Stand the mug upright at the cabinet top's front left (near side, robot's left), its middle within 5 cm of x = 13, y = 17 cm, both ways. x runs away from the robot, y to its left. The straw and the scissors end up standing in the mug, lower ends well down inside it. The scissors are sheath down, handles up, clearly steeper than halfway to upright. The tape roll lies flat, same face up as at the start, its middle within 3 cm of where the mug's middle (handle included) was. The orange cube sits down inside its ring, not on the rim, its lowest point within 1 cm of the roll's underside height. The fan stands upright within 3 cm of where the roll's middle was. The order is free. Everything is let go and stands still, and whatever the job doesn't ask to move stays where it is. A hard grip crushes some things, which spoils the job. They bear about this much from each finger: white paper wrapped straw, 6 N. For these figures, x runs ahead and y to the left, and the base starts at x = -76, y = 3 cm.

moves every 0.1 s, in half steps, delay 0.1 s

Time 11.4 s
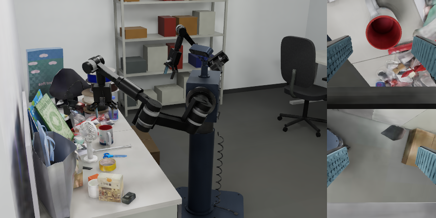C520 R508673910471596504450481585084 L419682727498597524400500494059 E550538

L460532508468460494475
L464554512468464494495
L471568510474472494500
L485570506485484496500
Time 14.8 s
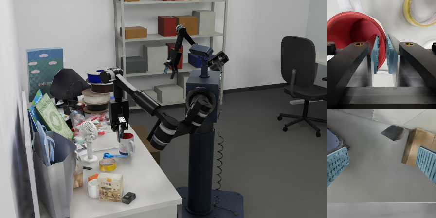C520 R508673910471596504451481585084 L450695678501600500411500454009 E550538

L575500401500492500491
L568502409500494500491
L562506416502494501491
L543520442
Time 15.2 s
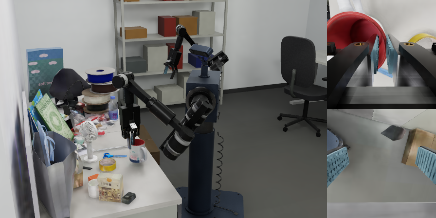C520 R508673910471596504450481585084 L465695658500600500413500451009 E550538

L528534466
L513530485
L504522495
L500512500500498500525
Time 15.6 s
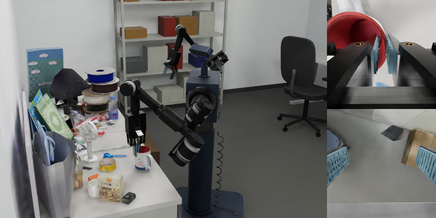C520 R508673910471596504450481585084 L469701653500600500414500449009 E550538

L501504498498498499525
L500500500500500500523
L500500500500500500507
hold
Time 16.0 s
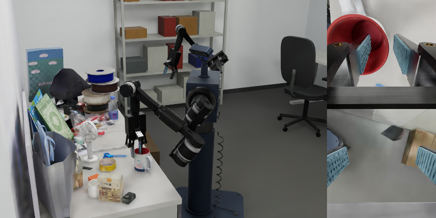C520 R508673910471596504450481585084 L469701653501600500414500449032 E550538

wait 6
L500484500
L500468500
L484454507500504500500
L466446513499506502500
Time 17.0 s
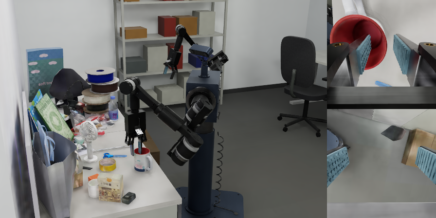C520 R508673910471596504450481585084 L468696653501600500414501449032 E550538

L430466525499512502500
L401488534500516500500
L391510539500516500500
L391522539500518500500
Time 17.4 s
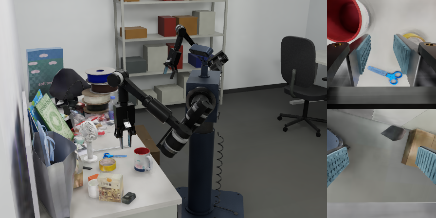C520 R508673910471596504450481585084 L450692660500600500409500458032 E550538

L423530529500512500500
L453534518500506500500
L479520509
L495506503
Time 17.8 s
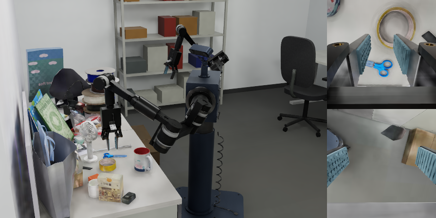C520 R508673910471596504451481585084 L437698664500600500407500464032 E550538

hold
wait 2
L511510496
L525520492
L519544493
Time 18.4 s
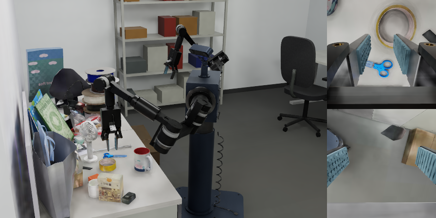C520 R508673910471596504451481585084 L440699664500600500406500465032 E550538

L512564495
L507572498
L504572498
L501552498
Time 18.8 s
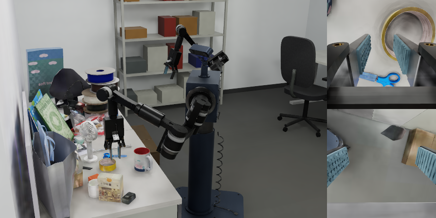C520 R508673910471596504451481585084 L441714664500600500406500466032 E550537

L501532498
L500516500500500500467
L500504500500500500467
L500500500498500499478
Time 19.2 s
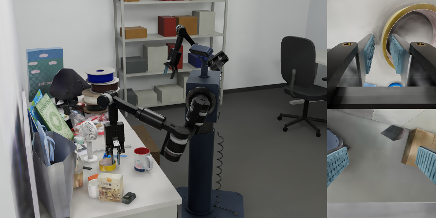C520 R508673910471596504451481585084 L442718663500600500406500465007 E550537

L500500500498500499492
L500500500500500500492
L500500500500500500492
L500484500
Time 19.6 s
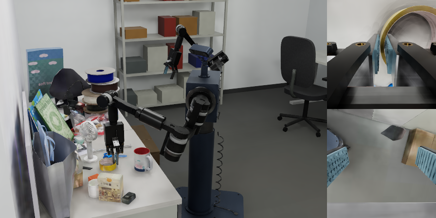C520 R508673910471596504450481585084 L441718663500600499406500465007 E550537

L500470500
L500464500
L499464502
L499480502
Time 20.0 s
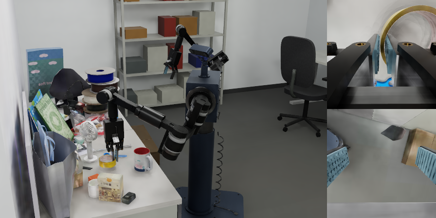C520 R508673910471596504450481585084 L441711663500600499406500465007 E550538

L500494500
hold
hold
L497500516
L494500529
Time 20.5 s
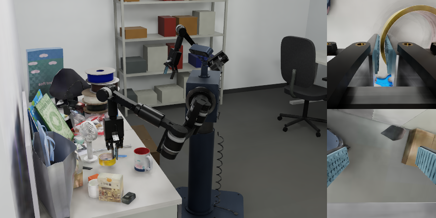C520 R508673910471596504450481585084 L441710665500600499406500465007 E550538

L489500563
L484500591
L481500612
L479500624
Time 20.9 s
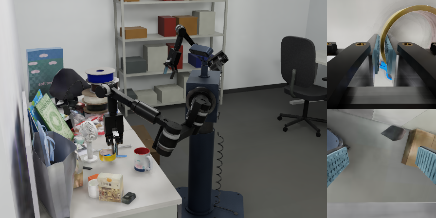C520 R508673910471596504450481585084 L439710681500600499407500464007 E550538

L480500627
L480500627
L480500627
L478500628
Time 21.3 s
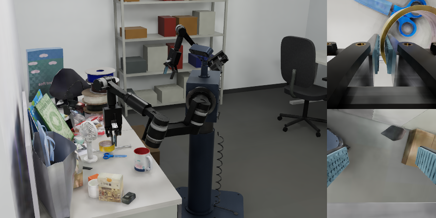C520 R508673910471596504450481585084 L434710707500600499407500464007 E550538

L482504618
L484508606502502501493
L489522575
L493534546
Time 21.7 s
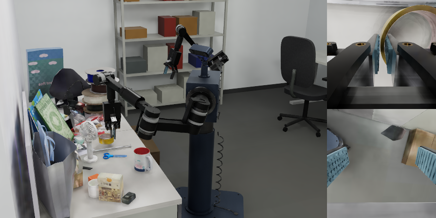C520 R508673910471596504451481585084 L430712730499600501406500466007 E550538

L496530520
L501522506
L500512500500500500527
L500504500500500500527
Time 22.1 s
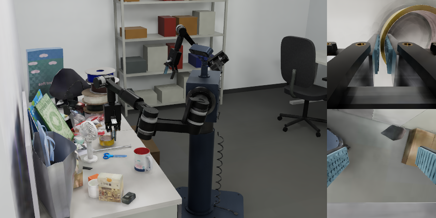C520 R508673910471596504451481585084 L430717732500600500406500466009 E550538

L500500500500500500524
L500500500500500500507
hold
hold
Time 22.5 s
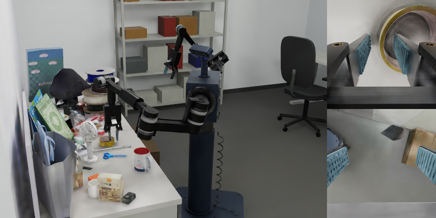C520 R508673910471596504451481585084 L430717732500600500406500466032 E550538

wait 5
L500486500
L500470500
L503436484
L507410470500498500500
L515412435500492500500
